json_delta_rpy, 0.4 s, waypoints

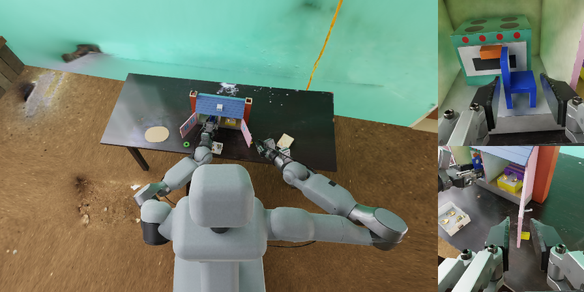R 455 -201 191, 78 38 -50, 44 -90 0, 23. L 688 38 58, 95 -15 -26, -16 -99 -1, 40. Camera -142 7 1274, 47 -1 -88, 0 -100 1

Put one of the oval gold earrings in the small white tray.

{"right": {"position": {"x": 0.0, "y": 0.1, "z": 0.1}}, "left": {"position": {"x": -2.5, "y": -1.8, "z": 0.0}, "rotation": {"roll": -0.2, "pitch": 0.1, "yaw": -0.1}, "grip": 0.39}}
